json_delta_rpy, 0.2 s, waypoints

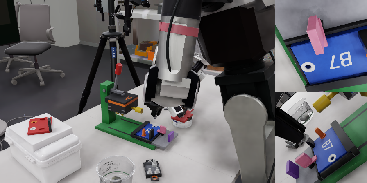R 234 -133 104, -4 96 -26, 77 -13 -62, 40. L 207 15 107, 26 -5 -96, 18 98 0, 7. Camera -308 795 590, 56 -73 -39, -79 -61 0

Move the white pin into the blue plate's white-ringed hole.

{"right": {"position": {"x": 0.0, "y": -0.2, "z": 0.0}}, "left": {"position": {"x": 13.1, "y": -16.5, "z": -29.9}, "rotation": {"roll": 0.0, "pitch": 0.1, "yaw": 0.0}, "grip": 0.00}}
